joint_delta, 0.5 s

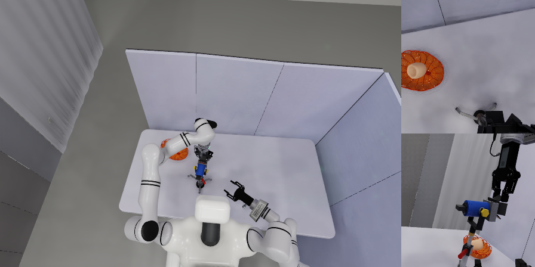R joints -25 105 -104 -90 -55 -59 50, 276 -105 197, 59 79 -14, 79 -54 28, 51. L joints -99 -84 130 56 90 96 -226, 397 36 288, 11 -3 -99, -21 -98 1, 31. Camera -119 42 1399, 50 1 -86, 6 -100 2

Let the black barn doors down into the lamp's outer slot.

R500500500500500500500499 L511491505504507488498487
